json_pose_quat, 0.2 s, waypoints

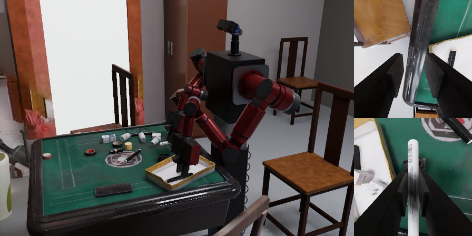R 353 9 111, 40 14 -91, 11 -99 -10, 14. L 424 372 125, 13 2 -99, 17 -99 1, 30. Camera 899 1615 850, -32 -88 -34, -94 34 0
{"right": {"position": [0.353, 0.009, 0.111], "rotation": [0.062, -0.976, -0.043, -0.205], "gripper": 0.014}, "left": {"position": [0.424, 0.372, 0.125], "rotation": [0.003, -0.994, -0.085, -0.068], "gripper": 0.030}}

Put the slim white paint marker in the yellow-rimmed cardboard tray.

{"right": {"position": [0.369, 0.054, 0.112], "rotation": [0.126, -0.952, -0.168, -0.222], "gripper": 0.000}}
